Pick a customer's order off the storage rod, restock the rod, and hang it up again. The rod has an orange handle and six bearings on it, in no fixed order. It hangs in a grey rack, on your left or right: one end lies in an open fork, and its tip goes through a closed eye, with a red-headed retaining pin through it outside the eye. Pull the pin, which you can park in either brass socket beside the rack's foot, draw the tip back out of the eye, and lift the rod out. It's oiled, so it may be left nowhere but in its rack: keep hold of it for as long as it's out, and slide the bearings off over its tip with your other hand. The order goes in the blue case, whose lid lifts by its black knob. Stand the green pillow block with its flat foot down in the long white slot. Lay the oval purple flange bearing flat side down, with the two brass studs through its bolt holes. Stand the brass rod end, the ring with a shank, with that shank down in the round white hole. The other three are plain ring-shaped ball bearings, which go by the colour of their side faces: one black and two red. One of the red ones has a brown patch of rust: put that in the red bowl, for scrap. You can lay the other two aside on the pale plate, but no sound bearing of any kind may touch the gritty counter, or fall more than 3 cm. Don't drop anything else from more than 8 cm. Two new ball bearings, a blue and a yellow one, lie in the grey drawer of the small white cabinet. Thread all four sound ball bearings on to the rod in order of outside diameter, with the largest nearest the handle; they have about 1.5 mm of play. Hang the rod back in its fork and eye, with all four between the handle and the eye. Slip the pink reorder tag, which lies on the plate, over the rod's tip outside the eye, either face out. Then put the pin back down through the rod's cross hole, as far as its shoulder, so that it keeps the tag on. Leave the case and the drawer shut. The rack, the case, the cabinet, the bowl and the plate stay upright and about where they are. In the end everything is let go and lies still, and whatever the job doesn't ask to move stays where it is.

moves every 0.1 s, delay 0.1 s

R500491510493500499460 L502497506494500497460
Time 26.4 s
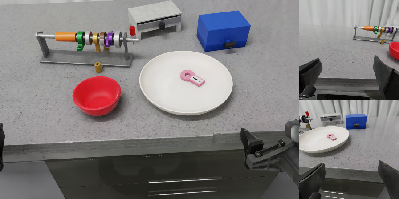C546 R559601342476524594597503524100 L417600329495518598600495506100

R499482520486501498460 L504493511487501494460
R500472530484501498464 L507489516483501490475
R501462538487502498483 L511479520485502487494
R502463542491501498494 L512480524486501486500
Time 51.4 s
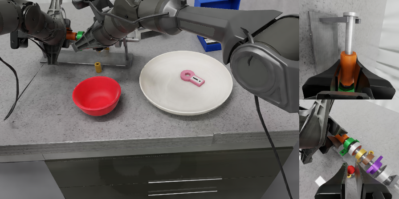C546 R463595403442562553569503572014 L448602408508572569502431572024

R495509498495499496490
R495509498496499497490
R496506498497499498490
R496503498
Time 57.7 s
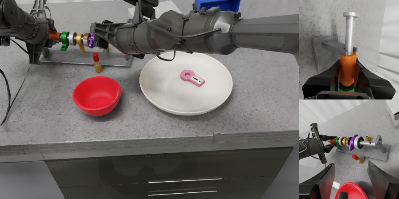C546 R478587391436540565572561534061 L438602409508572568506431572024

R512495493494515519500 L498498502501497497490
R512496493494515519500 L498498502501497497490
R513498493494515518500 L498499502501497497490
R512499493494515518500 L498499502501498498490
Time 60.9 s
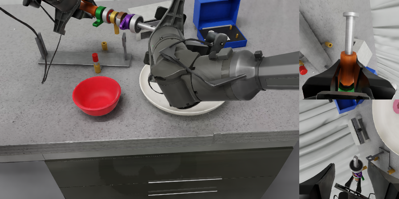C546 R510580383498522598473594479061 L466584408534574558533432566024

R481509510501492493500 L518487498503506498490
R482508509501493493500 L518487498504506498490
R482508509501493494500 L518486498504506498490
R482508509501493494500 L518487498504505498490
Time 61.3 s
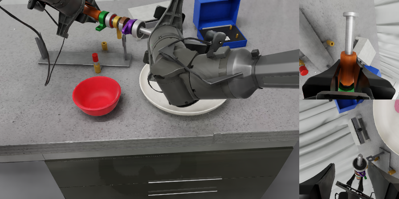C546 R510580384498521598474594479061 L467586407536575556535434566024

R483508508501493494500 L517485498504505498490
R482508507501492494500 L515482499504504498490
R482508507501492493500 L514480499505504498490
R482508506501492493500 L513479498505504498490
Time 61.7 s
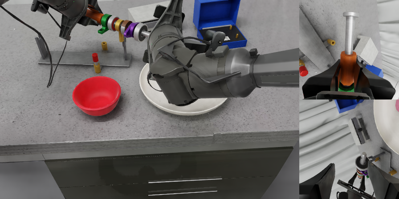C546 R510580385498521598473594479061 L469588407536576554536435567024

R483508506501493493500 L513479498505503498490
R486507504501494494500 L513479498505503498490
R491503503501496496500 L511482498504503498490
R496500502 L506487498503502498490
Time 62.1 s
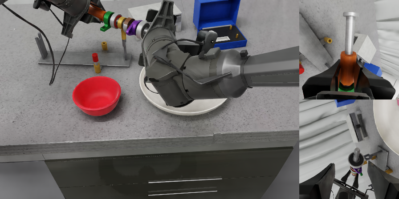C546 R505583386493521597480595478061 L471586408538574555537433564024

L502491499
L500494499
L500495500
L499497500
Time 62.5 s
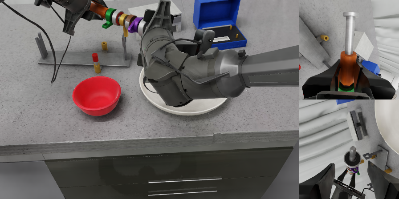C546 R505582387492521598480596478061 L472584407539573556537432563024

hold
hold
hold
hold
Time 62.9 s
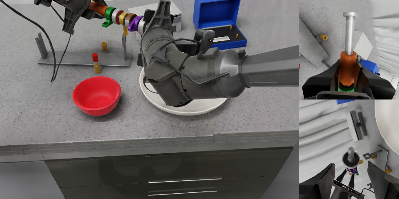C546 R505582387492521598481596478061 L472583407539573556537431563024

hold
R500501506
R499503513
R497504516
R495505515
R495504512
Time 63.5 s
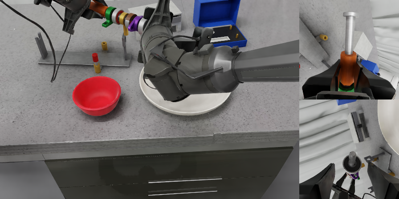C546 R505583391493520598481596479061 L472583407539573556537431563024

R496502507
R497500506
R497500506
R497500507
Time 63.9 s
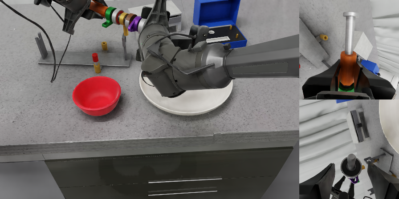C546 R504585394493521598482596478061 L472583407539573556537432563024

R497501508
R498500506
R498499503
R499498501
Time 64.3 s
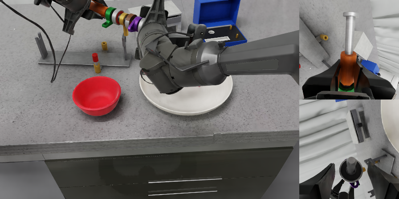C546 R503585396493521598482596478061 L472584407539573556537432563024

R499498500
R499498500
R499497500
R500498500
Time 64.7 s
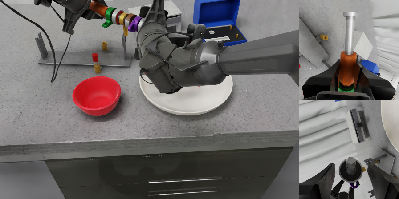C546 R503586396492521598482596478061 L472583407539573556537432563024

R500498500500500502487
R500498499500501501487
R500499499500500501493
R500499499
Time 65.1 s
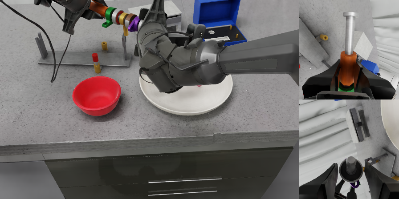C546 R503585396492521597480596478050 L472583407539573556537432563024

hold
hold
R501499499500500500460
R501499499500500500460
R501500499500500500460
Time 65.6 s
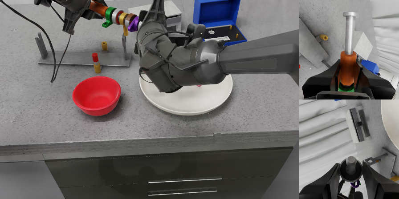C546 R503585396492521597480595478041 L472583407539573556537431563024

R500500499500500500460
R500500500500500500460
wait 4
R504500497
R508500494
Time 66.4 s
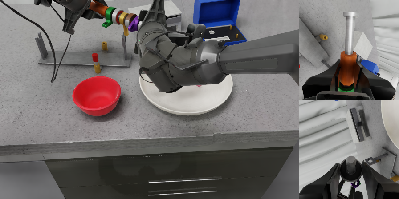C546 R503585396492521598480595478041 L472583407539573556537431563024

R519501486
R527501480
R531501477
R532501477
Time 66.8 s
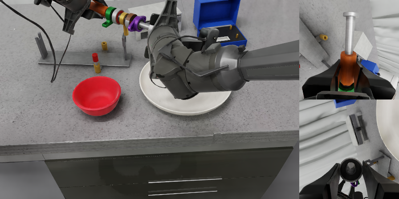C546 R510585391492521597480595478041 L472583407540573556537431562024

R532502477
R533503477500500499490
R522504486
R511505495
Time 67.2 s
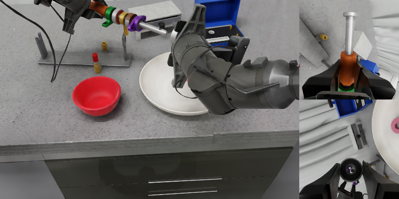C546 R522584383492520598478595479041 L472583407540573556537431562024

R505507498500496491490
R506509497501492484490
R506513496501489479490
R505515497501488477490
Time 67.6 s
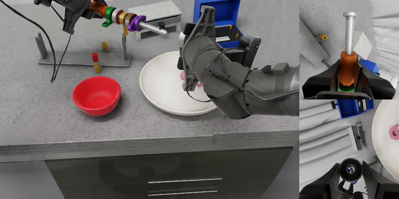C546 R524583381488519597486597479041 L472583407540573556537431562024

R502517498500488476490
R501518500500488476490
R500519501500489476490
R500519502500489476490
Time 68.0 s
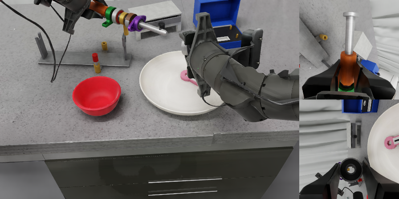C546 R524586380476521595516597482041 L472583407540573556537431562024

R500519503500489477490
R500518504500489477490
R500518504500490478490
R500518505500490478490
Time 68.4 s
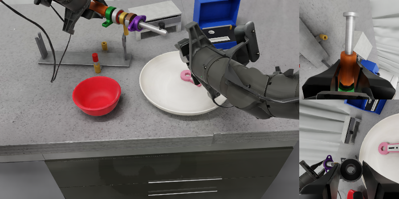C546 R523589380467526591541590489041 L472583407540573556537431562024

R500519506499490479490
R500519506499490479490
R499518507499490479490
R498515509500490480490
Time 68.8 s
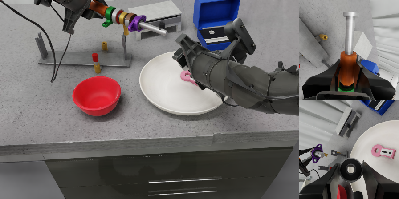C546 R522594380461534585563578498041 L472583407540573556537431562024

R498514510501490481490
R498513510501490481490
R498513510501490481490
R498512511501490482490
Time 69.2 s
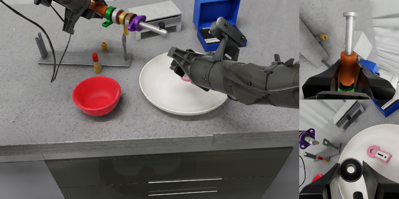C546 R520597380457542580577563509041 L472583407540573556537431562024

R498512511500490483490
R498512511500490483490
R498512510500489483490
R498512510501489484490
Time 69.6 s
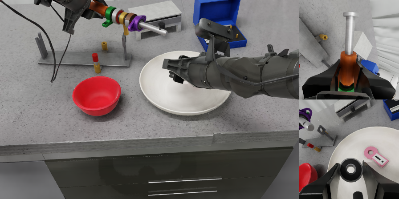C546 R519601380455551573587543523041 L472583407540573556537431562024

R497512510501489484490
R497511510500489485490
R498507509500494491490
R497507508500494492490
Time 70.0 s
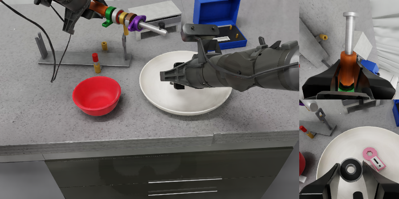C546 R517604381455559567589523539041 L472583407540573556537431562024

R497508508500494492490
R496508508500495493490
R497508508499494492490
R496509507499493490490
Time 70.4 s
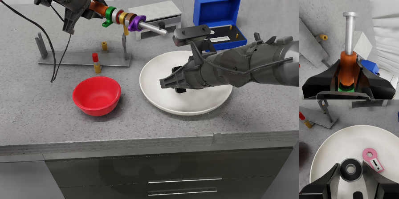C546 R517606381457564563587511548041 L472583407540573556537431562024

R496508507499494492490
R496506506499498497490
R495504506
R494502506499502504490
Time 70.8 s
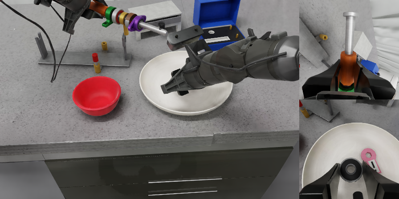C546 R517608381459569560583501556041 L472583407540573556537431562024

R494502505499502504490
R494501505499503505490
R495501505499503504490
R496499504500502504490
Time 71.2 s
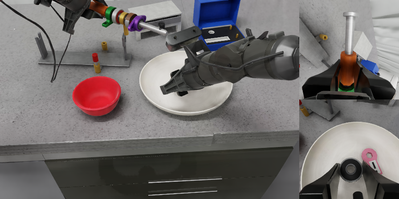C546 R516609382459570559583502555041 L472583407540573556537431562024

R498498503500501503490
R499498501
hold
hold
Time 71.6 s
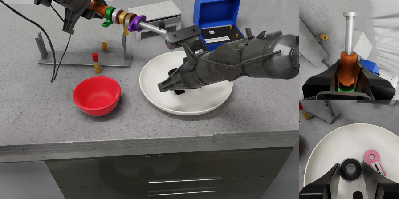C546 R515609382457568559584505554041 L472583407540573556537431562024

hold
R501506501
R501513501
R501517501
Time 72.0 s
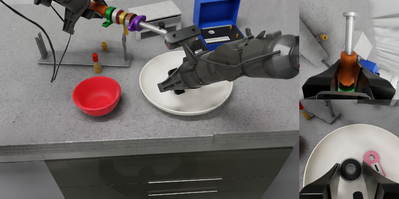C546 R514609383457568560583504555041 L472583407540573556537431562024

R502520499
R503515497
R503510497
R503506497
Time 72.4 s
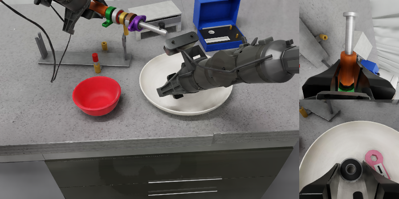C546 R514613383457567560583504555041 L472583407540573556537431562024

R503505496
R503505496499501499514
R503506496499501499513
R503504497499501500511
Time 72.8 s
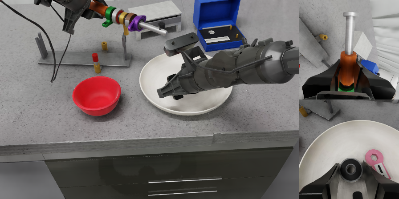C546 R514613383457568560583504555047 L472583407540573556537431562024

R502502498
R501501498
hold
R501493497
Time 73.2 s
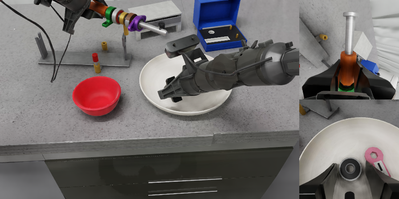C546 R515614383458568560584504554053 L472583407540573556537431562024

R502484496
R503478494
R503475494
R502476497501505506500
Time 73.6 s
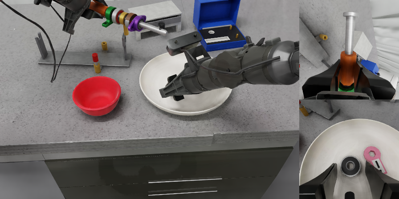C546 R516610381458568560584504555053 L472583407540573556537431562024

R501479499501509513500
R499481499501512518500
R498483499501513520500
R496484499501513521500
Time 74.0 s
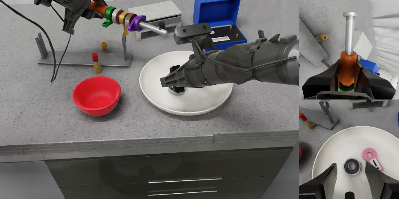C546 R517604380455561565588518545053 L472583407540573556537431562024

R495483500502513521500
R493483500501513522500
R492482500501512522500
R490483500501512523500
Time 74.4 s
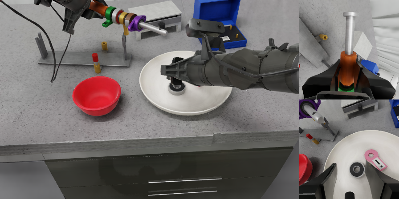C546 R517599380453551572588537531053 L472583407540573556537431562024

R490483500501511523500
R489483501501511523500
R489482501501511522500
R488482502501510522500
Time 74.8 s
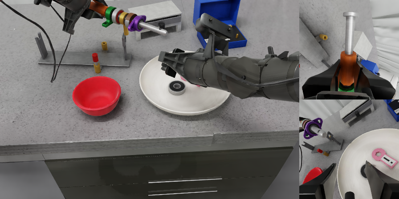C546 R515595380453540578579558518053 L472583407540573556537431562024

R488482502500511522500
R488482503500511522500
R488483503500511521500
R487484504500511521500
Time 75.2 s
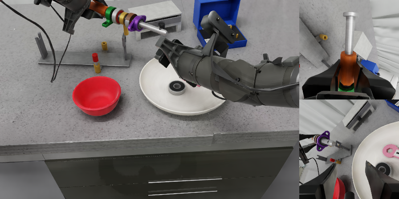C546 R512590380455530584564577506053 L472583407540573556537431562024

R486485505500511521500
R485485506499511520500
R484483507499511520500
R483483507499510520500
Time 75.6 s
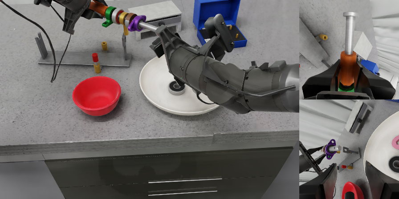C546 R510588381461524589547588496053 L472583407540573556537431562024

R483484507499510520500
R483485508499511519500
R482486509500511519500
R483487510500511518500
